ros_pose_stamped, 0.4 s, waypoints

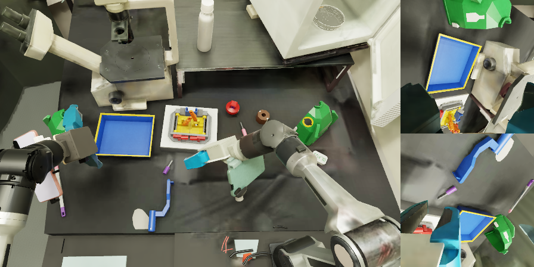R 281 -38 105, 10 63 -77, -50 70 51, 25. L 357 235 177, 59 -7 -81, 80 23 56, 25. Camera -2 10 846, 45 -10 -89, -12 -99 5
right_pose: {position: {x: 0.2811, y: -0.0380, z: 0.1048}, orientation: {x: -0.228, y: 0.912, z: 0.313, w: 0.135}}
right_gripper: {position: 0.0250}
left_pose: {position: {x: 0.3573, y: 0.2353, z: 0.1774}, orientation: {x: 0.596, y: 0.741, z: 0.166, w: 0.262}}
left_gripper: {position: 0.0248}

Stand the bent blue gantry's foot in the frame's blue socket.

right_pose: {position: {x: 0.2828, y: -0.0092, z: 0.1216}, orientation: {x: -0.538, y: 0.796, z: 0.186, w: 0.204}}
right_gripper: {position: 0.0244}
left_pose: {position: {x: 0.3568, y: 0.2373, z: 0.1726}, orientation: {x: 0.592, y: 0.745, z: 0.165, w: 0.259}}
left_gripper: {position: 0.0251}
